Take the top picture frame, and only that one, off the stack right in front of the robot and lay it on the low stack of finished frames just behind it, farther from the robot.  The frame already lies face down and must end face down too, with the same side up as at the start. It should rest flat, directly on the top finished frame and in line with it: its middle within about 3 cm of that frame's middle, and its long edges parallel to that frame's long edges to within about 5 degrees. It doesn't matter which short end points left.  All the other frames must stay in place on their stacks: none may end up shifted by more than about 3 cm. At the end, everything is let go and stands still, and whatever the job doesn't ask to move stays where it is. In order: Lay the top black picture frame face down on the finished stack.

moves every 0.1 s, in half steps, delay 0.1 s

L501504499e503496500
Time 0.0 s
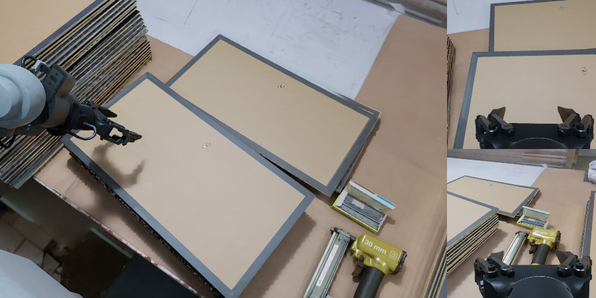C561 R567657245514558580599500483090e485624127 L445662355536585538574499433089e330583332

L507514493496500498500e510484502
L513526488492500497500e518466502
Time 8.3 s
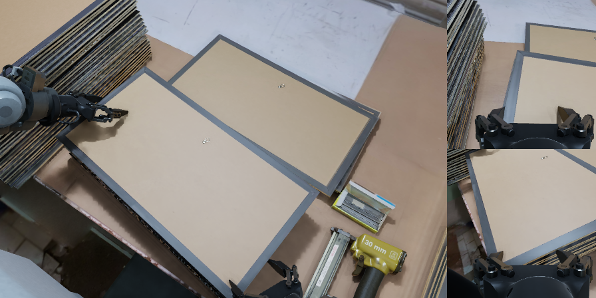C561 R513675277455571555586518547091e534599147 L431674379549571551581486443090e356543321

R476488506503494503500 L519496483499506496500
R476488506506496503500 L519496480497506497500
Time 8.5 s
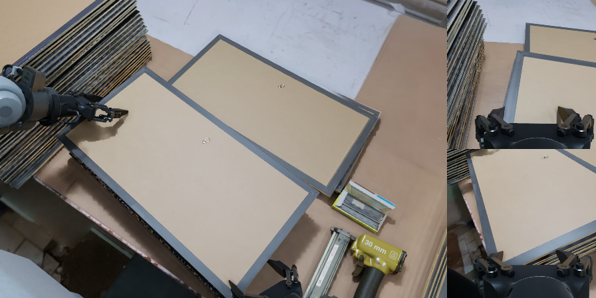C561 R512675277455571554586519548091e534599147 L431673380549570552581486443090e356543320

R477488505506496503500 L518498478497506497500
R477488505504494504500 L518498481497506497500
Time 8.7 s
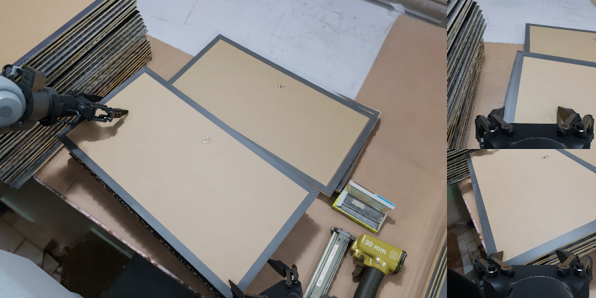C561 R512675277455571555586518548091e534599147 L431674380549570552581486443090e356543320

R476488506503494503500 L518496481497506497500
R476488506503494503500 L518496481497506497500
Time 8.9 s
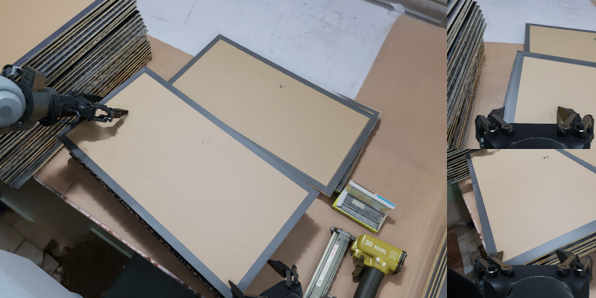C561 R512675277454570554586519548091e534599147 L431674380549570552581486443090e356543320

R476488506504496502500 L518496481499504496500
R476488506506496503500 L519496483499504496500
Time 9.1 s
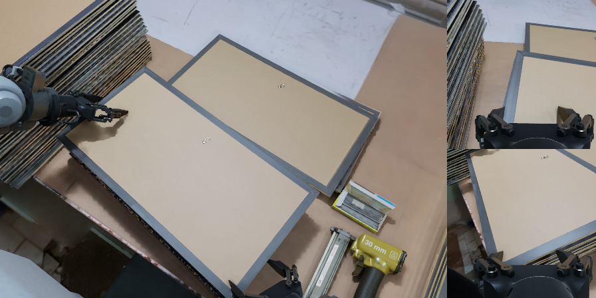C561 R512675277455571554586519548091e535599147 L431674380549570552581486443090e356543320

R477488505504494504500 L519498480497506497500
R477488505504494504500 L518498478496506496500
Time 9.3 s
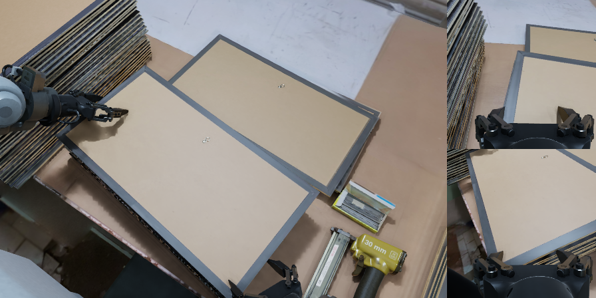C561 R512675277455571554586518548091e534599147 L431673380549570552581486443090e356543320

R478488506503496503500 L519498480496506496500
R478488506504496502500 L519498480497506497500
